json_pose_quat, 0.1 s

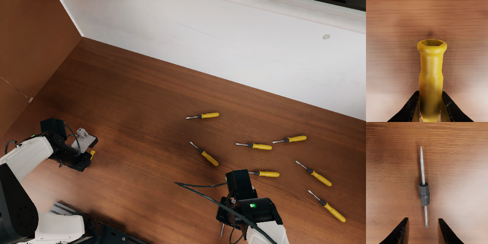R 207 -137 78, -3 0 -100, 1 -100 0, 25. L 189 413 18, 3 -3 -100, -1 -100 3, 17. Camera 164 3 771, 38 15 -91, 36 -93 0
{"right": {"position": [0.207, -0.137, 0.078], "rotation": [0.001, 1.000, 0.004, -0.015], "gripper": 0.025}, "left": {"position": [0.189, 0.413, 0.018], "rotation": [0.014, 1.000, -0.005, 0.016], "gripper": 0.017}}

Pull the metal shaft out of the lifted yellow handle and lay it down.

{"right": {"position": [0.211, -0.137, 0.086], "rotation": [-0.003, 1.000, 0.006, -0.005]}, "left": {"position": [0.185, 0.419, 0.016], "rotation": [0.001, 1.000, 0.000, 0.007], "gripper": 0.000}}
